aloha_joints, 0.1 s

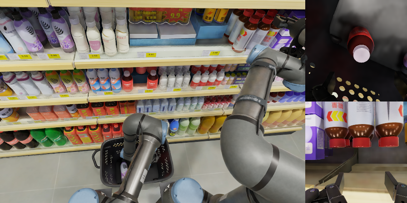R joints -128 -97 -83 -16 116 172, 547 -634 244, 96 -17 -25, 17 99 0, 63. L joints -116 -184 -96 14 98 123, 391 -99 -879, 14 9 -99, -50 87 1, 87. Camera -80 5 619, 55 -12 -82, -11 -99 7
[-2.030, -3.204, -1.670, 0.249, 1.707, 2.150, 0.99, -2.226, -1.691, -1.453, -0.280, 2.032, 3.000, 0.71]

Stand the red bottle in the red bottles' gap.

[-2.073, -3.292, -1.604, 0.323, 1.750, 2.203, 0.99, -2.226, -1.691, -1.453, -0.280, 2.032, 3.000, 0.71]
